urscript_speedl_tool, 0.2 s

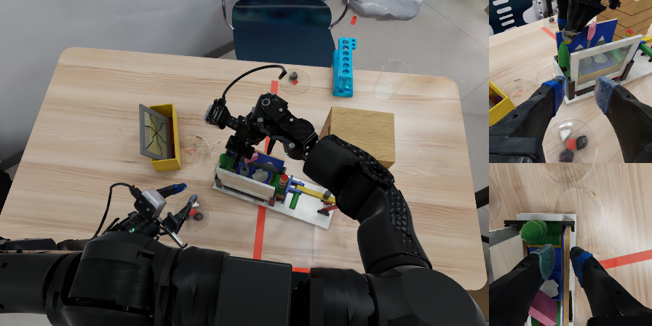R -26 739 351, -34 93 11, 34 1 94, 15. L -120 699 225, 68 24 69, 71 2 -71, 27. Camera 863, 0 92 39, 100 0 0

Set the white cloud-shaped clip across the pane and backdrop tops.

speedl(in_tool([0.026, -0.004, -0.112, 0.01, 0.02, 0.03]), a=5) # right
rq_move(206) # right
speedl(in_tool([0.000, 0.000, 0.000, 0.00, 0.00, 0.00]), a=5) # left
rq_move(177) # left
